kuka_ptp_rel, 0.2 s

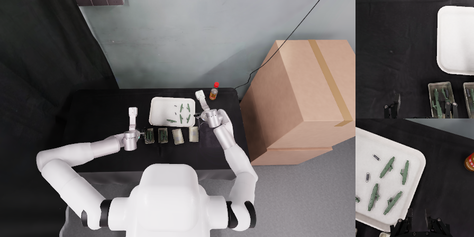R joints 37 27 -34 -84 53 68 -20, 577 -170 91, 54 15 -82, 34 -94 5, 23. L joints -85 52 113 -113 -122 2 60, 461 206 92, 58 5 -81, 8 -100 0, 69. Camera -4 -22 1184, 45 -1 -90, 1 -100 1

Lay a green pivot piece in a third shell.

R: PTP_REL {A1 10.89, A2 0.15, A3 -11.80, A4 8.40, A5 25.05, A6 -0.17, A7 -14.61}
R: GRIP(21.5)
L: PTP_REL {A1 0.00, A2 -0.16, A3 -0.02, A4 0.04, A5 -0.03, A6 -0.02, A7 0.00}
L: GRIP(70.3)
